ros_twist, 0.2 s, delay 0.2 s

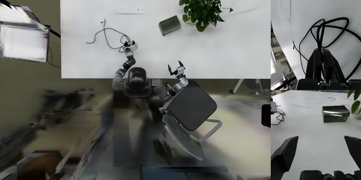R 164 -285 166, 89 35 -29, 35 -94 -3, 82. L 348 95 64, 70 22 -67, -61 -29 -74, 4. Camera -4 17 1333, -3 0 -100, 0 -100 0

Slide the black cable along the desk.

right_twist: {linear: {x: 0.000, y: 0.000, z: 0.000}, angular: {x: 0.00, y: 0.00, z: 0.00}}
right_gripper: {position: 0.082}
left_twist: {linear: {x: 0.002, y: 0.003, z: 0.001}, angular: {x: -0.01, y: 0.01, z: 0.00}}
left_gripper: {position: 0.041}
